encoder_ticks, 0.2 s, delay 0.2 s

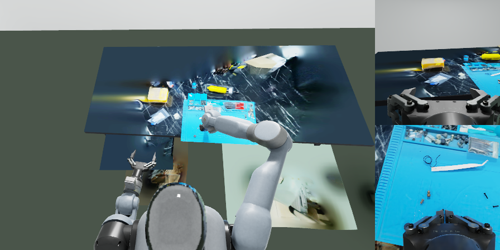R joints 37 67 -101 76 148 -26 33, 603 -124 13, 27 5 -96, 13 -99 -1, 4. L joints 98 -81 -35 -129 -8 15 7, 424 207 130, 95 -15 -26, -16 -99 -2, 103. Camera -26 -32 1286, 46 1 -89, 0 -100 -1
2464,2814,896,2918,3733,1755,2429,4,3159,1130,1651,582,1957,2219,2125,103

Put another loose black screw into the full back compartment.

2471,2812,897,2918,3738,1749,2438,1,3159,1130,1651,582,1957,2219,2125,103
